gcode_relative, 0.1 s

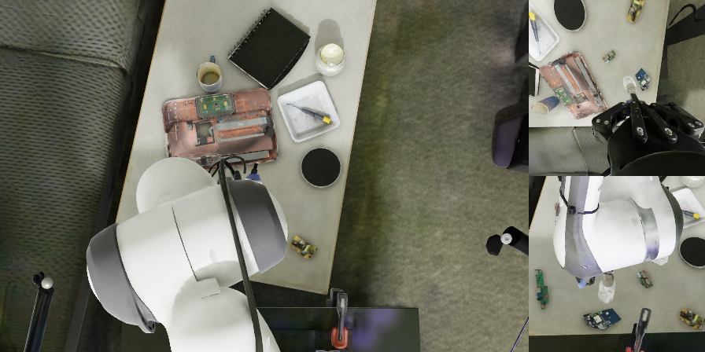R 374 142 166, 2 0 -100, -97 26 -1, 0. Camera 265 20 1470, 15 0 -99, 0 -100 0

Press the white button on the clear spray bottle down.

G91 G1 X0.0 Y0.0 Z0.0 A0.0 B0.0 C0.0 S0.1
